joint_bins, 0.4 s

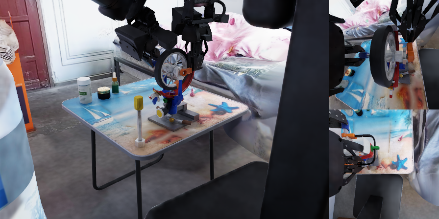R joints -92 -18 111 -113 77 -68 17, 291 -48 203, -1 1 -100, -100 3 1, 4. L joints -79 41 -111 -106 -34 -5 -33, 441 14 201, 28 -49 -83, 2 86 -50, 20. Camera -349 657 461, 69 -61 -40, -66 -75 0

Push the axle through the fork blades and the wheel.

128 130 128 130 126 128 130 0 128 130 128 125 127 130 127 0
